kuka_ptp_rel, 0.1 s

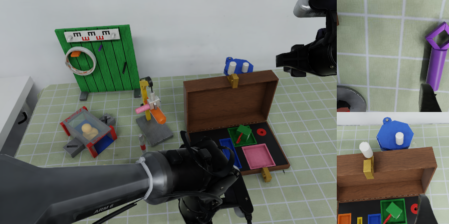R joints 20 81 -73 -17 43 25, 394 -208 285, 69 8 -72, 6 -100 -5, 38. L joints -61 107 -71 4 60 19, 178 10 74, 0 8 -100, -100 -9 -1, 37. Camera 18 34 588, 66 3 -75, -1 -100 -5

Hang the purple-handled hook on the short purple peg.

R: GRIP(38.5)
L: PTP_REL {A1 0.00, A2 -0.05, A3 -0.05, A4 -0.02, A5 0.12, A6 0.01}
L: GRIP(36.3)
